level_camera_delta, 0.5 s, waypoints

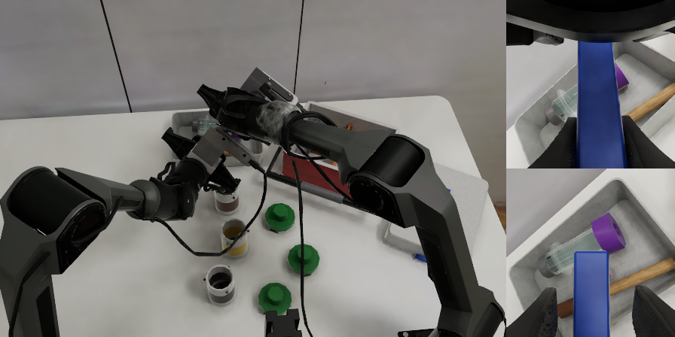R -34 750 672, -6 76 64, 80 42 -43, 41. L -77 777 625, 24 43 87, 79 44 -43, 20. Camera 919, 0 81 59, 100 0 0

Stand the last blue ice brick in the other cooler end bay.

R500508513501501501499 L500500500500500500480
